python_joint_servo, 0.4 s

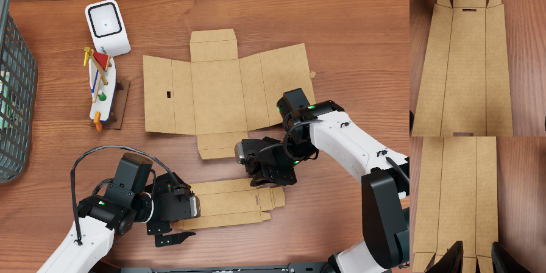R joints 15 101 56 -56 -37 -78, 218 -85 56, -27 54 -80, 96 8 -27, 23. L joints -21 64 22 -24 38 53, 149 70 66, 6 -70 -71, -100 -8 0, 97. Camera 31 32 901, 32 -1 -95, -3 -100 0
right.servo_j([0.260, 1.755, 0.985, -0.986, -0.638, -1.358])
right.gripper.move(0.023)
left.servo_j([-0.375, 1.114, 0.379, -0.416, 0.656, 0.924])
left.gripper.move(0.097)

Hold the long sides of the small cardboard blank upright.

right.servo_j([0.200, 2.161, 1.306, -1.298, -0.705, -1.454])
right.gripper.move(0.022)
left.servo_j([-0.375, 1.114, 0.379, -0.419, 0.656, 0.924])
